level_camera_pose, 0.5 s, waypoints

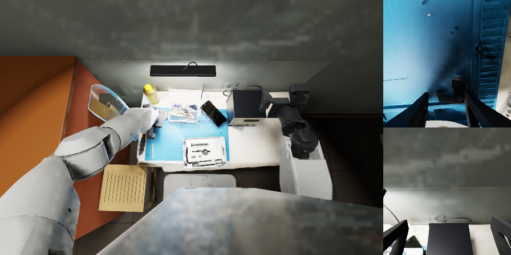R 295 590 284, -1 37 93, 100 1 1, 89. L -202 1059 301, 0 100 0, -99 -1 11, 40. Base. Head 0 75. Camera 1072, 0 97 26, 100 0 0
R574647321499537593600501501089 L449765325500600500401499511040 B500500500 E500500

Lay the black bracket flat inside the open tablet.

L450765325500600500401500511041
